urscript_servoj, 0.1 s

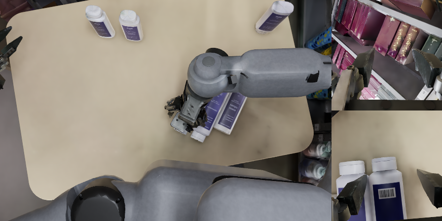R joints 21 70 -68 114 12 -21 -73, 191 69 65, -32 12 -94, 32 95 1, 72. L joints 143 -27 -91 -86 89 0 -69, 349 519 258, 80 -60 -8, 52 75 -40, 52. Camera 146 117 1045, 7 0 -100, 11 -99 0
servoj([0.3657, 1.2220, -1.1935, 1.9880, 0.2145, -0.3599, -1.2713]) # right
rq_move(48) # right
servoj([2.4954, -0.4750, -1.5919, -1.5059, 1.5538, -0.0054, -1.2083]) # left
rq_move(106) # left

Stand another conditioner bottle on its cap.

servoj([0.3329, 1.2353, -1.2288, 1.9806, 0.1858, -0.3639, -1.2427]) # right
rq_move(46) # right
rq_move(104) # left
